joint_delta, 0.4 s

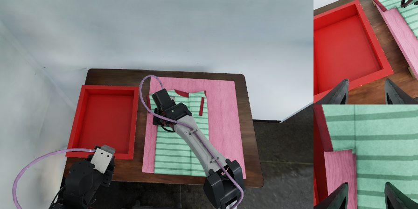R joints 33 123 111 -58 1 35, 420 20 137, 29 16 -94, -1 -98 -17, 40. L joints -11 37 47 -51 0 10, 220 209 244, 75 -14 -65, -29 -95 -14, 39. Camera 101 24 951, 43 3 -90, 7 -100 0

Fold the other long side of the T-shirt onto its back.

R502499501513483508501 L500500500500500500501
